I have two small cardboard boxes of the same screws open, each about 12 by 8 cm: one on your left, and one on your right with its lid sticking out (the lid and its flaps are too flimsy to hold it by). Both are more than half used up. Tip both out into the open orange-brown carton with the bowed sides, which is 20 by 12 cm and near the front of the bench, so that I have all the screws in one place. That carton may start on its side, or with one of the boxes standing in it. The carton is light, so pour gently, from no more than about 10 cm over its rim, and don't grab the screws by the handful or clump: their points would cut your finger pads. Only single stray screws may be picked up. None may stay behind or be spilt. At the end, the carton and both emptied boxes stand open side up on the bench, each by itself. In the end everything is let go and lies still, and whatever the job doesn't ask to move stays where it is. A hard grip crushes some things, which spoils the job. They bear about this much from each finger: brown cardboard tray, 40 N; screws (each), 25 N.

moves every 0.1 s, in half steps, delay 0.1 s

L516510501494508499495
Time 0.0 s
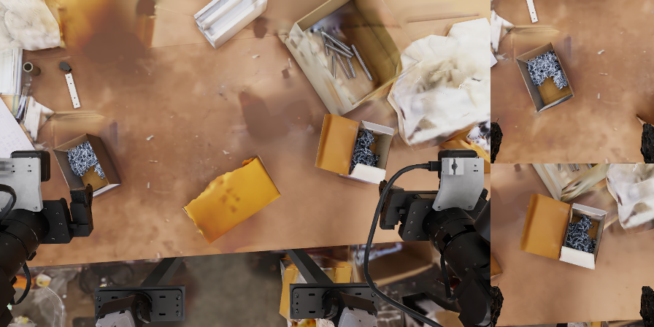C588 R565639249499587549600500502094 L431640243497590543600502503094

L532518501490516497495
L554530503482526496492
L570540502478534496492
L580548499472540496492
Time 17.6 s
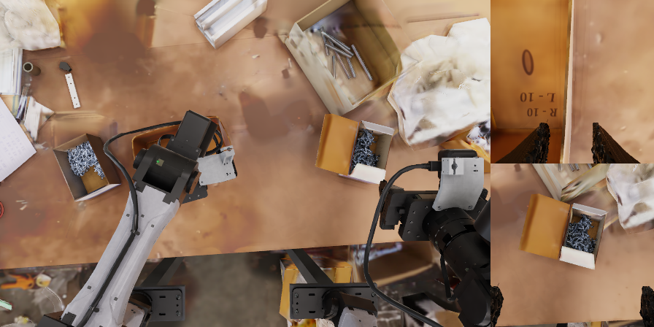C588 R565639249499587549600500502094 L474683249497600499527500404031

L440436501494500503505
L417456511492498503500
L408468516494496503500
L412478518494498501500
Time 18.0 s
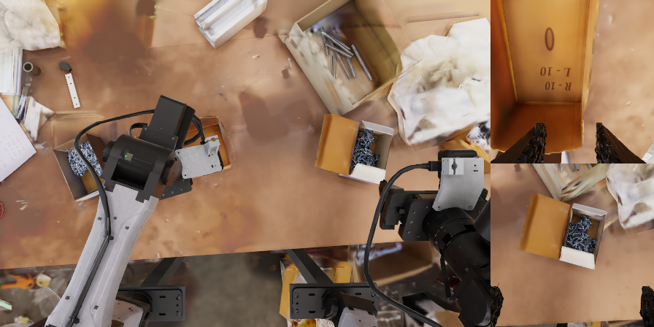C588 R565639249499587549600500502094 L464675253498600500530501405036

L414484517494498501500
L439486509
L439486509496500502500
L433486506
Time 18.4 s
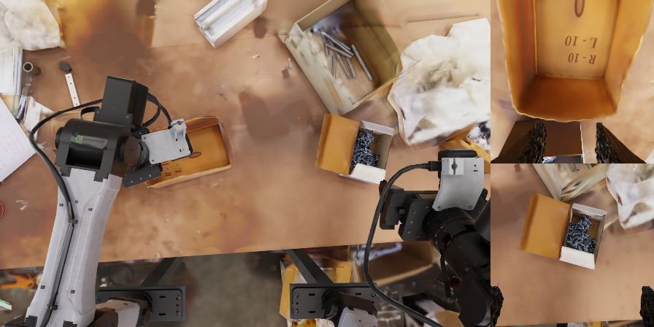C588 R565639249499587549600500502094 L453674257498600499533500406036

L415486513496498502500
L433488506
L436490502496498502500
L432490500494498501500
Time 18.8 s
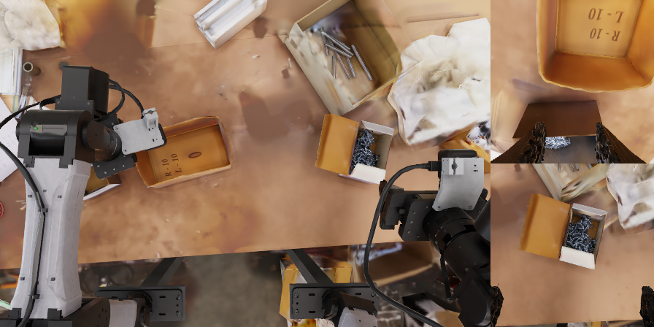C588 R565639249499587549600500502094 L442674261498600500536501407036

L417488503496496502500
L432488500
L434492496496498500500
L432492498496498500500
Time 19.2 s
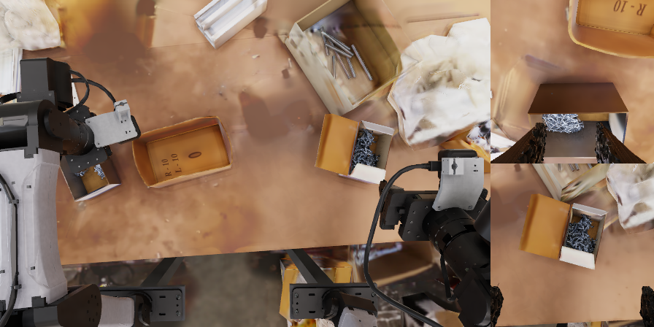C588 R565639249499587549600500502094 L430673263498600500540501408036

L417494503496496500500
L434496498496496500500
L440502495496498500500
L448504494496498500500
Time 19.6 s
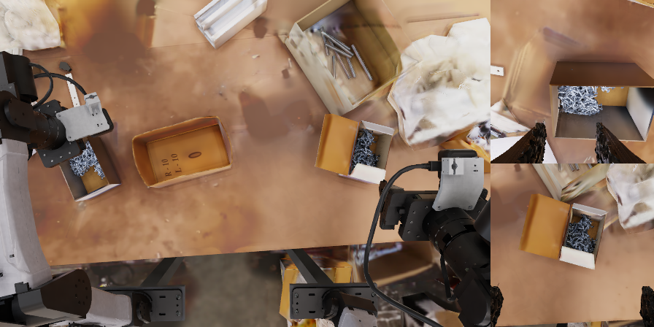C588 R565639249499587549600500502094 L419674265498600501543502410036

L444506499
L446506499498496500500
L462504499
L480508498
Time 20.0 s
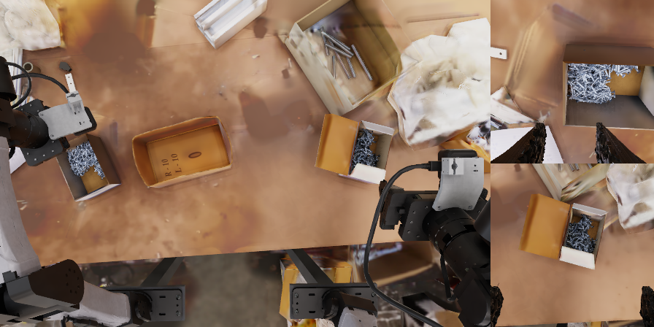C588 R565639249499587549600500502094 L410676266498600500545501411036

L488510499
L490514501500498500500
L490520499
L492522497
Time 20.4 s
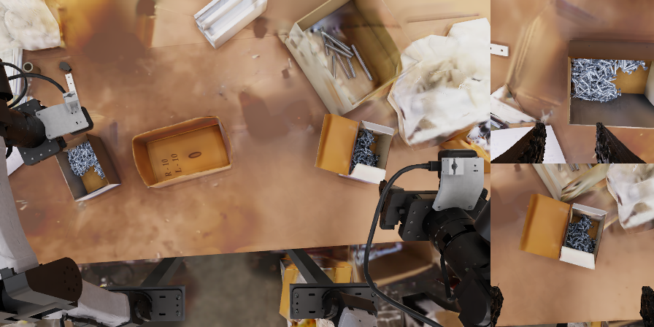C588 R565639249499587549600500502094 L410678266498600501545501411036

L492524497
L492524497
L492518497
L492514497
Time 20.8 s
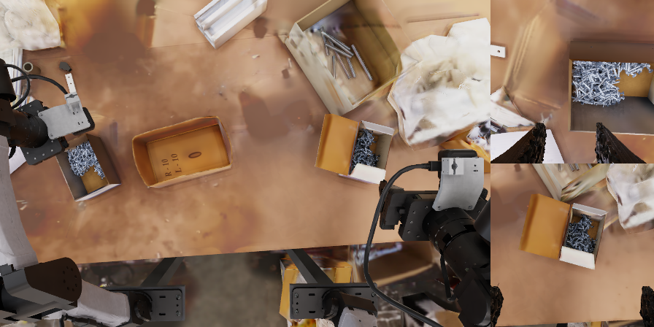C588 R565639249499587549600500502094 L409681267498600500545501411036

L494508497
L494506495
L495506494
L497506494
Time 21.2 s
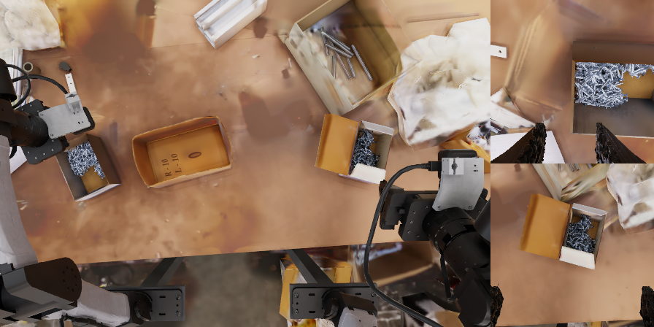C588 R565639249499587549600500502094 L409681267498600501545502411036

L497504494
L498504496
L500502496
hold
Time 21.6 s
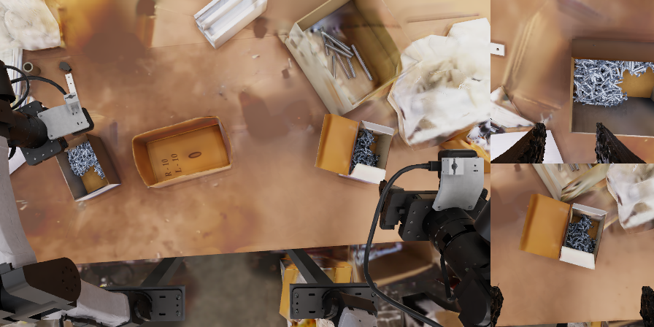C588 R565639249499587549600500502094 L408682266498600500546501411036

hold
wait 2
L496512504502500500500
L491522507504500502500
L491538509
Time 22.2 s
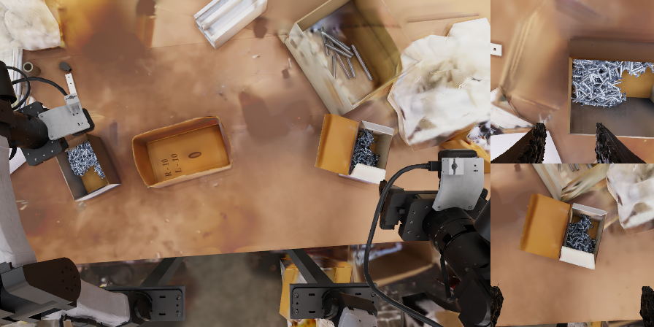C588 R565639249499587549600500502094 L408684266498600499546500411036

L491542511508502503500
L493546511508502503500
L493544513508502503500
L493534515508500505500
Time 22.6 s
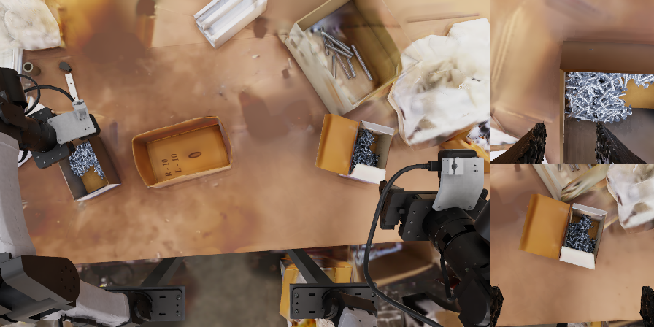C588 R565639249499587549600500502094 L408693265499600497546498411036

L495530514508500503500
L497526510
L497522506502500502500
L497510508504500502495
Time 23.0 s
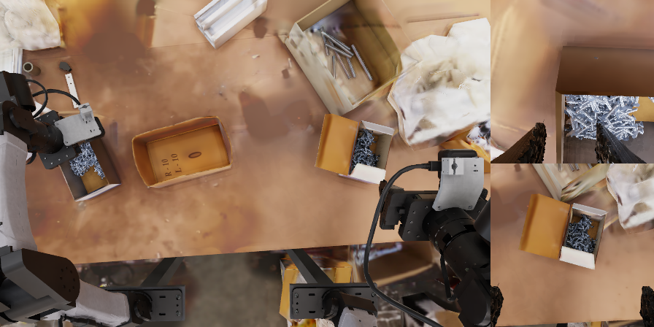C588 R565639249499587549600500502094 L408698264499600498546498411036

L495502508504500502495
L497498506504500502492
L497496506502500502492
L497496506502500502492
